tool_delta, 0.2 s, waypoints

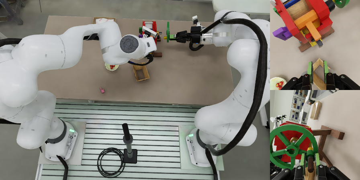R 227 973 742, -98 17 9, 19 95 26, 23. L 58 935 598, 22 88 43, 89 0 -45, 28. Camera 1076, 1 92 38, 100 -1 0

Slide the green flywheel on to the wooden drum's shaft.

R501502509515497491477 L500500500500500500499
